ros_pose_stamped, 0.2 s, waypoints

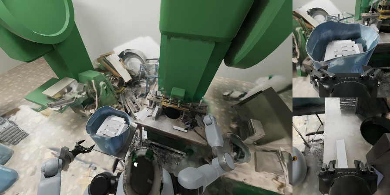R 548 -413 80, 23 50 -83, 91 -42 0, 56. L 297 469 283, 75 -28 -60, -36 -93 -2, 102. Camera -69 -19 1238, 67 2 -74, 1 -100 -2
right_pose: {position: {x: 0.5483, y: -0.4127, z: 0.0796}, orientation: {x: -0.805, y: -0.518, z: -0.244, w: 0.154}}
right_gripper: {position: 0.0562}
left_pose: {position: {x: 0.2968, y: 0.4690, z: 0.2825}, orientation: {x: 0.878, y: -0.169, z: 0.442, w: 0.075}}
left_gripper: {position: 0.1018}

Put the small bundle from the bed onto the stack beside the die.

right_pose: {position: {x: 0.5506, y: -0.4095, z: 0.0701}, orientation: {x: -0.800, y: -0.535, z: -0.227, w: 0.148}}
right_gripper: {position: 0.0559}
